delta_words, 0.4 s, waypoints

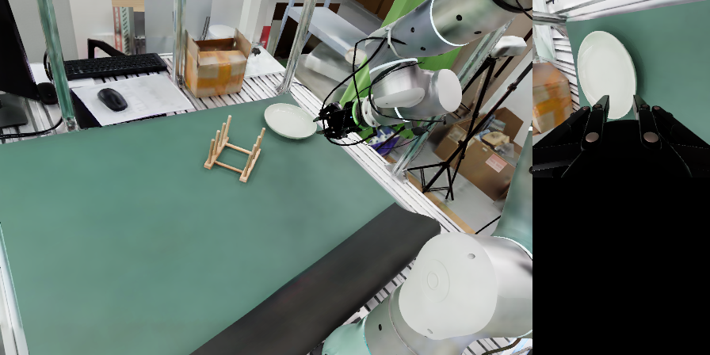R 330 624 914, -39 74 54, 44 67 -60, 30. Camera 718, 17 69 70, 97 -23 0

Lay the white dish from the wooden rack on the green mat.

R right 4 up 25 near 10 tipaway 0 open 1
